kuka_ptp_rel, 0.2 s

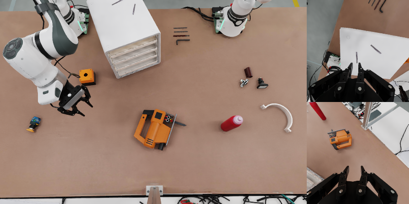R joints 4 12 15 -114 14 145 -44, 630 -281 257, 23 30 -93, 79 -61 0, 45. L joints -66 13 -27 -97 20 121 139, 46 -160 366, 18 -24 -95, 85 53 3, 23. Camera 868 15 1010, -34 -1 -94, 1 100 -1

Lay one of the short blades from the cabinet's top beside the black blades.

R: GRIP(45.1)
L: PTP_REL {A1 -0.17, A2 0.19, A3 0.16, A4 0.20, A5 0.08, A6 -0.06, A7 -0.08}
L: GRIP(23.3)
